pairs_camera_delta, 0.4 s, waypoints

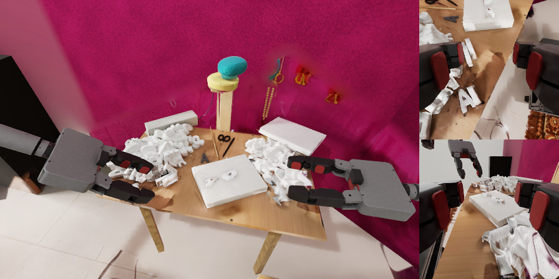R 272 121 654, -95 -9 29, 28 -63 73, 106. L -215 147 693, 71 41 58, 21 66 -72, 106. Base. Camera 668, 0 -76 -65

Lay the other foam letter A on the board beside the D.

R: position x=+0 y=+0 z=+0 rotation rx=+0.0 ry=+0.1 rz=+0.0 grip=-1 | L: position x=-77 y=+30 z=-2 rotation rx=-1.0 ry=-3.4 rz=+5.5 | base forward=+0 left=+0 turn_left=+0.1
